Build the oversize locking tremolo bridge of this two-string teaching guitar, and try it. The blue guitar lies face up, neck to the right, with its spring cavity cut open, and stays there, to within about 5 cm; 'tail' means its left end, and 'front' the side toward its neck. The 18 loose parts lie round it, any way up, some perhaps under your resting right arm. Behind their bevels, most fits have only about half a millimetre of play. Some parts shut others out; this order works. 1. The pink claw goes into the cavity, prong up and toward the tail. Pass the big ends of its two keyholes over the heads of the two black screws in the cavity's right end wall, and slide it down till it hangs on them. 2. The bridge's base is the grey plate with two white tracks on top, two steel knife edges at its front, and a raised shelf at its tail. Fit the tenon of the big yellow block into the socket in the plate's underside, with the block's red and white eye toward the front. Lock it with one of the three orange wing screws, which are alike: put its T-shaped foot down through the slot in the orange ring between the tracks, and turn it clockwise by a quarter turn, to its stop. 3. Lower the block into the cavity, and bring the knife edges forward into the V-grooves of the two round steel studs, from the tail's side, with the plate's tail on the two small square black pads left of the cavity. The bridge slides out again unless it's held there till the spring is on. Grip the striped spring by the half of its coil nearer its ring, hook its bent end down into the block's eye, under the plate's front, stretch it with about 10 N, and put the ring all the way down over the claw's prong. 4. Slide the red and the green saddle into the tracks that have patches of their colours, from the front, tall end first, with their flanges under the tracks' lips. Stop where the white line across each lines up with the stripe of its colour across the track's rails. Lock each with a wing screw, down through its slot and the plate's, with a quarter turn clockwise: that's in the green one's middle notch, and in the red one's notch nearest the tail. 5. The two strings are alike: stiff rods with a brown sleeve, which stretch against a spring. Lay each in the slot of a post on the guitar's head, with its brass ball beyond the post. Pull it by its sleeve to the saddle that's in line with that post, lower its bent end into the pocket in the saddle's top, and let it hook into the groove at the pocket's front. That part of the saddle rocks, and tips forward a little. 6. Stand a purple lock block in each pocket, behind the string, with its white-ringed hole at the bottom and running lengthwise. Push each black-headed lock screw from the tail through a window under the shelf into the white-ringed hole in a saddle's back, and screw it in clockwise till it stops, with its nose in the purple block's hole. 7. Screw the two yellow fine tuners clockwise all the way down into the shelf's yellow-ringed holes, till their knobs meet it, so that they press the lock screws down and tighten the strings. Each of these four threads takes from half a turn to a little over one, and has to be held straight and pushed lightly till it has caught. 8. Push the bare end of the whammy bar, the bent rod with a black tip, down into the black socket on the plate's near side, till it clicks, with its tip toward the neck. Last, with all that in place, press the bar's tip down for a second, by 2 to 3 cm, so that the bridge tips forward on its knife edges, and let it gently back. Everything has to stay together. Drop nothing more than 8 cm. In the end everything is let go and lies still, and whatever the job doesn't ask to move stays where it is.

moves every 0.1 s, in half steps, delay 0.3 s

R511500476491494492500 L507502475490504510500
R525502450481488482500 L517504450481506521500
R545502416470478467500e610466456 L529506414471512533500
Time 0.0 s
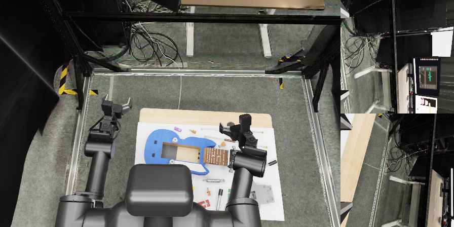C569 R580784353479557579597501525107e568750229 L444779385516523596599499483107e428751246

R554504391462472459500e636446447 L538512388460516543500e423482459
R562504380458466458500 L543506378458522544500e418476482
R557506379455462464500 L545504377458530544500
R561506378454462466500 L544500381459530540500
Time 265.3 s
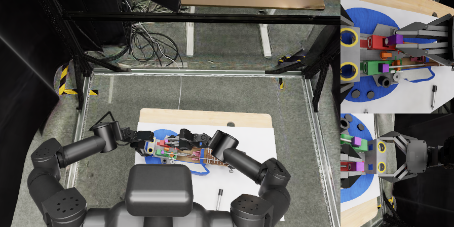C569 R503803329417554511513500599016e598729268 L484812325560579492486500401088e396720282

R498516500
R498514498
R500514498
R498514500
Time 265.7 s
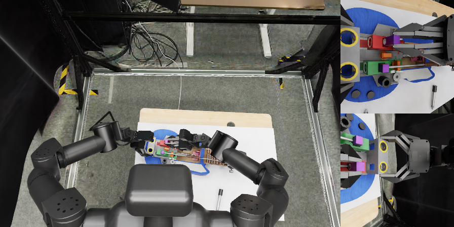C569 R503805328416554511513500599016e597730268 L484812325560579492486500401088e396720282

R498514500
R500506500
hold
hold
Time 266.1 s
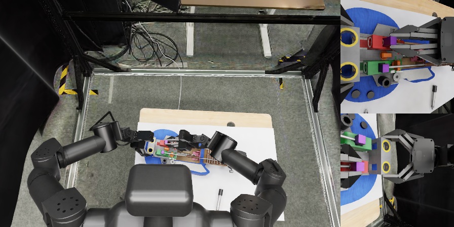C569 R502807328417554511513500599016e596730268 L484812325560579492486500401088e396720282

hold
R500502500500500500514
R500502500500500500507
hold
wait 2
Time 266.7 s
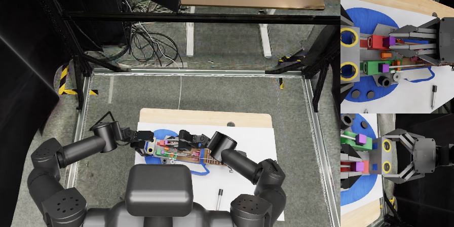C569 R503808329417554511513500599023e595731268 L484812325560579492486500401088e396720282

hold
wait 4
R515490497 L500500500498500502517
R530480494 L500500500498500502517
R555470481506496493500 L500500500500500500514
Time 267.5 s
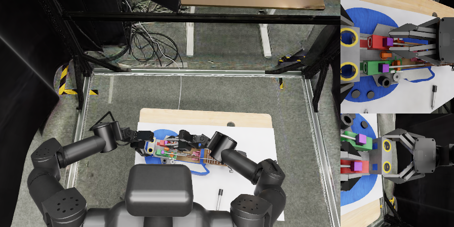C569 R503808328417554511513500599023e596730268 L484812325560579492486500401088e396720282

R571462466511490486500 L496504499500500500505
R580460441524480472500 L484490501
R580462423535474462500 L471476504
R578478412533468460500 L462454496499492506500
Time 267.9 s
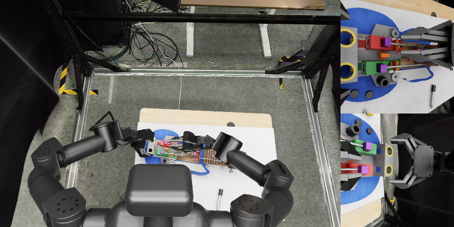C569 R512802324419557510509496599023e605724264 L485811325561579491485500401104e396719282

R579498409531464460500 L459440483496484509500
R576520412526462463509 L477444438490464518500
R574532412522462464509 L494454403486448526500
R574542414518460463523 L511490371485446523483
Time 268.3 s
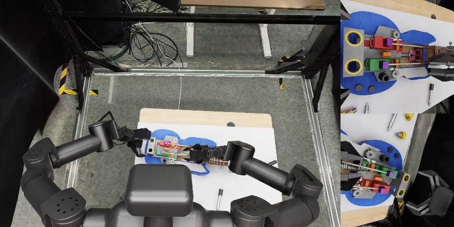C569 R528799307436577510481472594023e618710256 L479802322559580492491497400104e391716279

R572546411516460463519e514484462 L510526377488446520483
R542528448509480479512e508494473 L506530413488470510488
R539528441504478480505 L506540413490468508468e518562434
R562540431513462468500 L502556406492448517471e528580406
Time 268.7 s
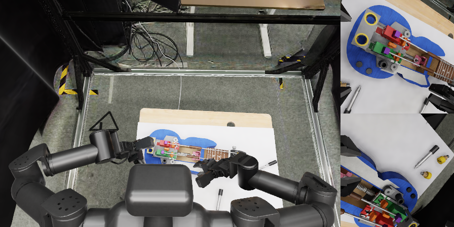C569 R542806292455589508449467580041e623704250 L479798307546589508529493405095e386716273

R573548409510456465500 L511564371485448511478
R571548407505458466500 L510558386490452508493
R571548409502456464500 L507556393492456509500
R572550405499456465500 L507554393492458507500
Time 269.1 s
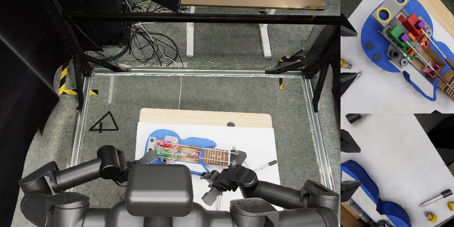C569 R553814279472596507426474562050e624702246 L481805291534592518558494419061e390729259

R553538425499466475500 L506552397495458505500
R541528441498474481500 L505552391497458503500
R518514473498486489500 L505552389499458504500
R504506491 L506552387497458503500
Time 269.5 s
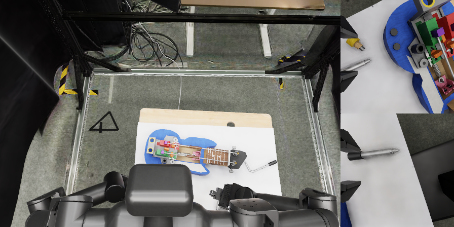C569 R569825259497600504405496531050e624703243 L482816273521594528585497447057e395737238

R498500502 L506540405495468503500
L504532423495476503500
L503518460498488502500
L502508474
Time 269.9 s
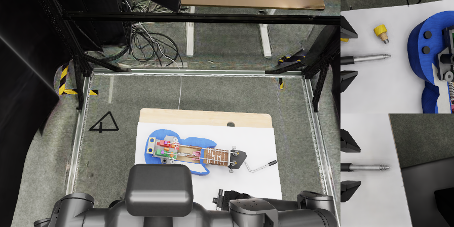C569 R572827256502600503403501525050e624705242 L483825256510593535597500474057e401739221

L498502489
L498502491
L500502492
L498504491
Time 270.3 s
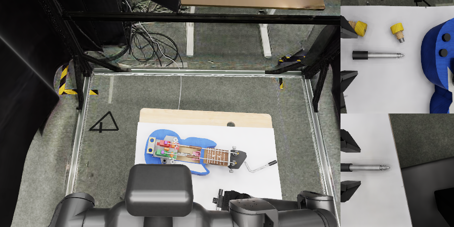C569 R572826256502600503403501525050e624705242 L484827252507593535598500480057e403739216

L498504491
L498504491
L498502491
L498502491
L499502494
L499502494
L499502494
L499502494
L499502494
L499502496
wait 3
L502512502500500500490
L501526504500500500490
L501532513502500500483
L503528517502498500488
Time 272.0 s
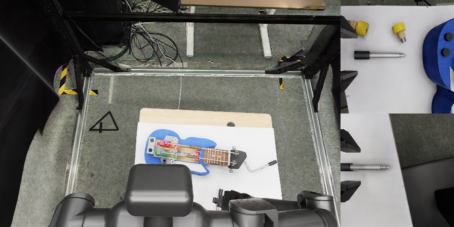C569 R572826256502600503403501525050e624705242 L484828251507594534598500479053e404739216

L503524515502498498493
L503518515
L499514512
L501512515
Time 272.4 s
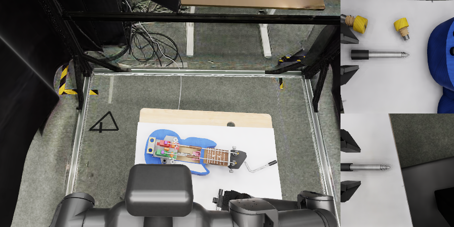C569 R572826256502600503403501525050e624705242 L484834252508594534598500479037e406741217

L501512515
L501512515
L501512513
L501508513502500500463
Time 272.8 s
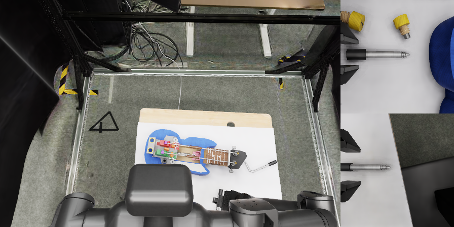C569 R572826256502600503403501525050e624705242 L484837253508594534598500479037e407741217

L502502511502500500463
L500498508500500500477
L501498506500500500481
L501498506502498500481
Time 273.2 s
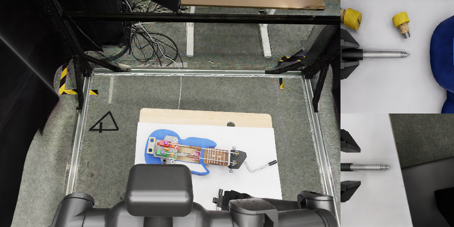C569 R572826256502600503403501525050e624705242 L484839254507593535598500479020e409742218

L499500506502498500481
L501500504
hold
L501498504
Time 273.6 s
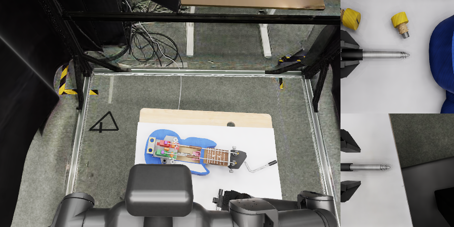C569 R572826256502600503403501525050e624705242 L484839254507593535598500480020e409742218

L499498504
L499498504
L499498504
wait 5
L500480502
L500462502
L491438521498512502490
L483422539495524503490
L475414570499528504490
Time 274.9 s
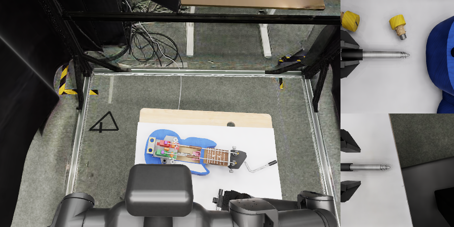C569 R572826256502600503403501525050e624705242 L484835255507593535598500480020e406741219

L473416576499530504490
L469424585501534504490
L466430593501538504490
L462434600501538504490
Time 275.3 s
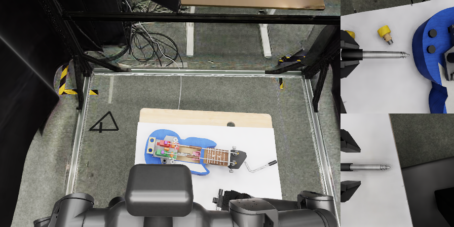C569 R572826256502600503403501525050e624705242 L481821261510595528593501464020e399739227

L463436607503540505490
L463438605503540505490e484474593
L463436605503540503490e486464593
L461444606504540501490
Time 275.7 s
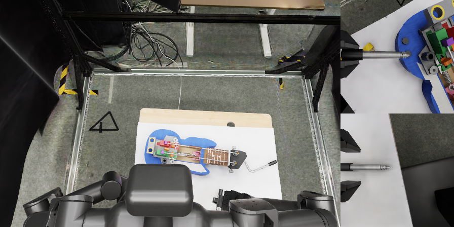C569 R572826256502600503403501525050e624705242 L473806277515597520577501436020e392734246

L458450608503540503490
L456468609503544503490
L457484614504548501490e467394589
L450492610502554498490e462376582
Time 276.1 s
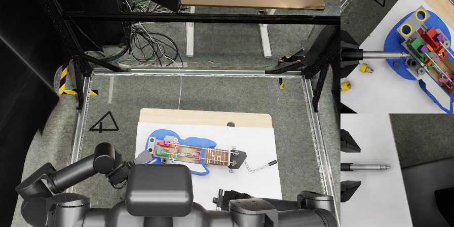C569 R572826256502600503403501525050e624705242 L466795295520597512553499415020e388725263

L438492626502560498490e465380566
L429498630504564501490e477402548
L426502627504564501490e490428539
L431538604502552502490e508468530
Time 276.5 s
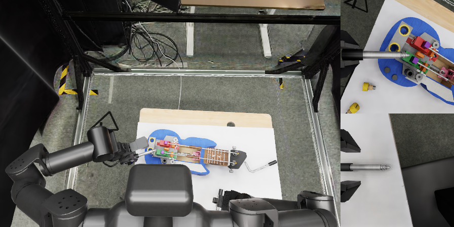C569 R572826256502600503403501525050e624705242 L462795312527596506528498404020e384712275

L444570580503532503490
L477572540500520500490
L488560520498510500490
L503540505
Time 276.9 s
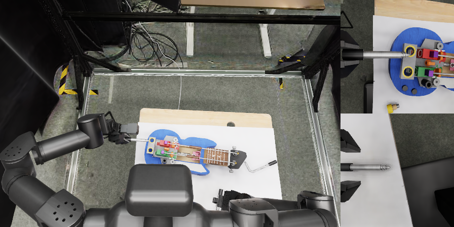C569 R572826256502600503403501525050e624705242 L451801333529596498491501400020e384703282

L513528497
L513514497
L503506497
hold
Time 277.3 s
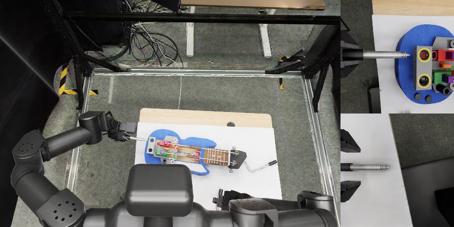C569 R572826256502600503403501525050e624705242 L451809336530595496487500401020e388707284

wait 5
L513504499
L521504498
L525504497
L521502498
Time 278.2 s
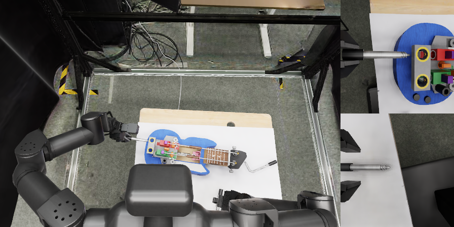C569 R572826256502600503403501525050e624705242 L451810335529596496487500401020e389708285

L519500498
L519500498
L519500498
L519500498
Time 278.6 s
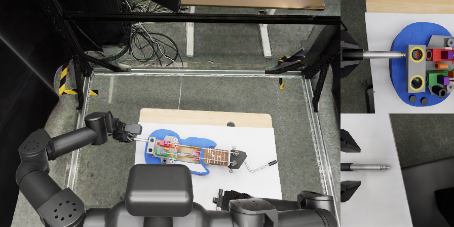C569 R572826256502600503403501525050e624705242 L455811335529596496487500401020e391709286

L515500499
L511498498
L504498499
hold
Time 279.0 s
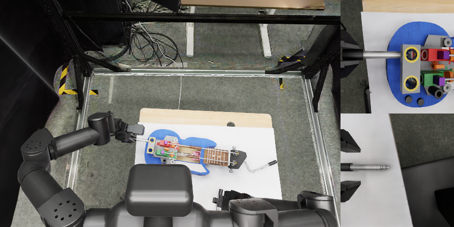C569 R572826256502600503403501525050e624705242 L457811335529596496487500401020e392710287

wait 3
L504498501
L506498499502502500490
L509500498
L509500498
L507500497
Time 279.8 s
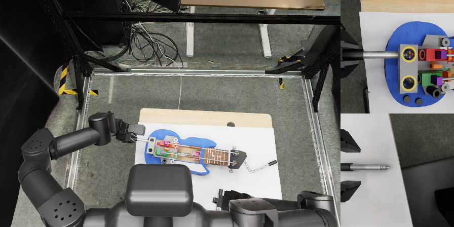C569 R572826256502600503403501525050e624705242 L459811334529596496486500401020e393710287

L506500499
L506500499
L506502499
L506500499
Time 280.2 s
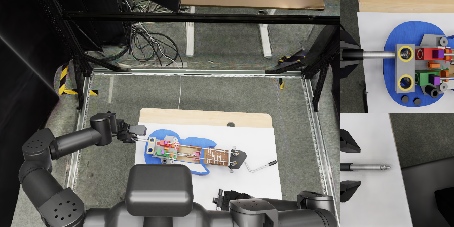C569 R572826256502600503403501525050e624705242 L460811334529596497486501401020e393710287

L508500500
L511500498
L511502498
L513502499
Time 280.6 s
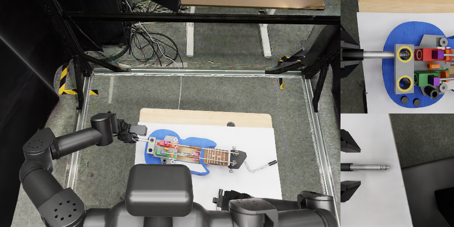C569 R572826256502600503403501525050e624705242 L461811334529596497486501401020e394710288

L515502499
L513500499
L513500499
L515502499
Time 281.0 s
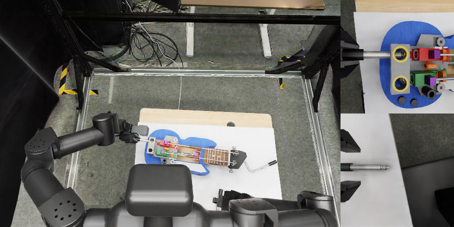C569 R572826256502600503403501525050e624705242 L463811334529596497486501401020e395711288

L515502499
L513502499
L513502499
L513500499
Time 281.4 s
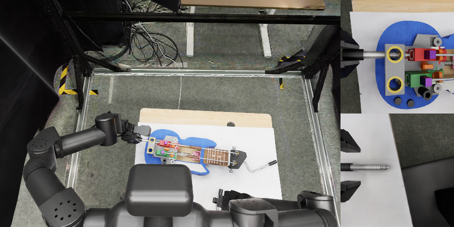C569 R572826256502600503403501525050e624705242 L465812334529596496485501401020e396711289

L513500499
L515500499
L515502497
L515502497
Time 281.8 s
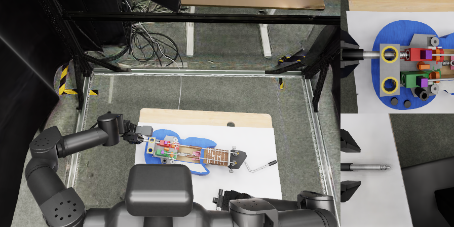C569 R572826256502600503403501525050e624705242 L467812334529596497486501401020e398712290

L515502497
L513500499
L513500499
L515502499
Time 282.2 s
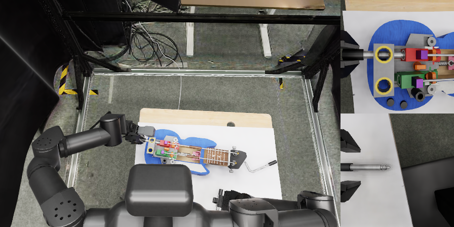C569 R572826256502600503403501525050e624705242 L470812333529596497486501401020e399713291

L513502499
L509500498
L500500500
hold
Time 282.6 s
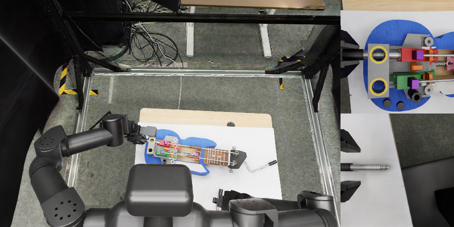C569 R572826256502600503403501525050e624705242 L471812333528596497486501401020e400713291

hold
hold
hold
L504500499516502499490
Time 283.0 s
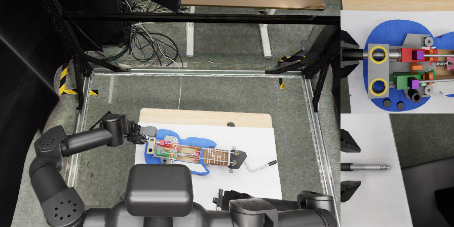C569 R572826256502600503403501525050e624705242 L472812333529596497486501401020e400713291

L506498499533502497490
L507498497557506492490
L509496498574508489490
L510494494576508488490
L510494494576510488490
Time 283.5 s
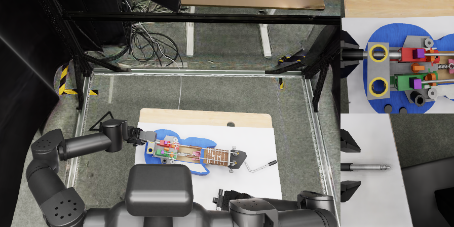C569 R572826256502600503403501525050e624705242 L471813334531593520484526405020e396715286

L510496494576510488490
L510498494576510488490
L508500493576508488490
L508502493576508488490e547570453
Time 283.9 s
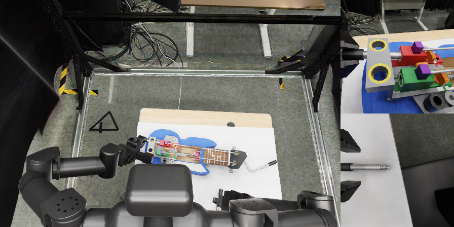C569 R572826256502600503403501525050e624705242 L472812334540564565483575437020e392722275

L508502493576508490490e567576455
L508504493576508490490
L511504494559506490490
L511504496542504493490
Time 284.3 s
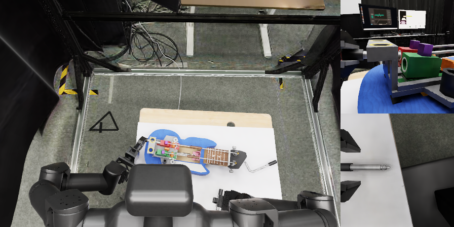C569 R572826256502600503403501525050e624705242 L472811334548521585487598483020e398732267

L511502498521504496490
L509502498
L509498498
L509498498
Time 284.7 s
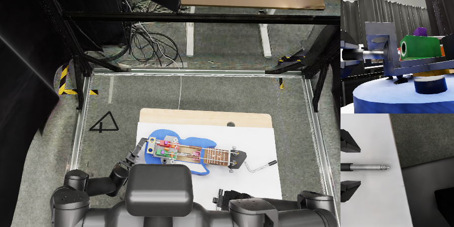C569 R572826256502600503403501525050e624705242 L472811334551483584493597523020e414743263

L509498498
L509498498
L509498498
L507498497
L507498497500500500514
L509498498500500500513
L506498499500502498510
hold
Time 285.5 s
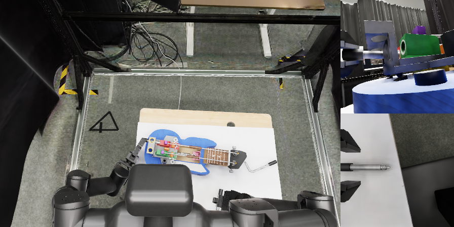C569 R572826256502600503403501525050e624705242 L472811334551483584493597524021e415744263

hold
hold
hold
hold
